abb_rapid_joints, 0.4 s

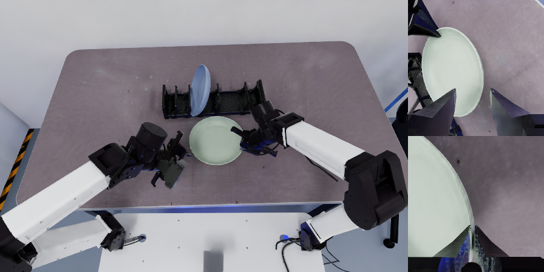R joints 26 89 58 -38 -15 51, 284 -107 70, 18 39 -90, -34 -84 -43, 3. L joints -43 61 49 -38 11 89, 202 78 160, 32 -57 -76, -59 51 -63, 35. Camera -87 6 818, 49 2 -87, 1 -100 -2
T_ROB_R: MoveAbsJ [26.2,89.3,57.9,-37.6,-14.8,51.2], vmax, fine, tool0;
T_ROB_R: g_MoveTo 3.3;
T_ROB_L: MoveAbsJ [-42.6,61.4,49.1,-37.8,10.8,89.4], vmax, fine, tool0;
T_ROB_L: g_MoveTo 34.6;

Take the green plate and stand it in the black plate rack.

T_ROB_R: MoveAbsJ [38.5,83.0,72.3,-61.4,-0.5,63.4], vmax, fine, tool0;
T_ROB_R: g_MoveTo 0.0;
T_ROB_L: g_MoveTo 35.1;
